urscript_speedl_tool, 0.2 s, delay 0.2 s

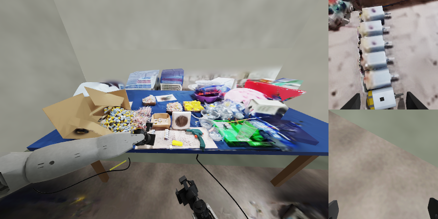R 123 763 295, -24 63 73, 89 -15 42, 89. L -100 494 459, 13 76 63, 98 0 -20, 45. Base. Camera 520, 0 48 87, 100 0 0

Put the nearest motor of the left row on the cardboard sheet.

speedl(in_tool([0.000, 0.000, 0.000, 0.00, 0.00, 0.00]), a=5) # right
rq_move(2) # right
speedl(in_tool([-0.001, 0.000, 0.001, 0.00, -0.01, 0.00]), a=5) # left
rq_move(176) # left
set_base([0.000, 0.000, 0.00])
